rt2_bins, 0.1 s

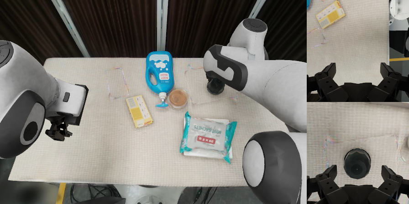R 645 -246 106, -2 0 -100, -19 98 1, 85. L 334 250 326, 3 1 -100, -100 1 -3, 85. Camera 184 -12 897, 37 5 -93, 13 -99 0

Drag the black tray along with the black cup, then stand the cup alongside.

0 128 128 123 128 128 128 0 128 128 128 128 128 128 0
